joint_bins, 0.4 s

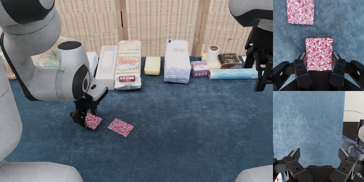R joints 0 -41 0 -153 -1 112 45, 331 -257 323, 0 -1 -100, -100 0 0, 85. L joints 2 15 -2 -149 1 164 70, 435 242 32, 0 0 -100, -89 46 0, 54. Camera -166 14 748, 72 5 -69, 3 -100 -4

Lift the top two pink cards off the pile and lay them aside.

128 128 128 128 128 128 128 255 131 135 129 130 128 133 131 126
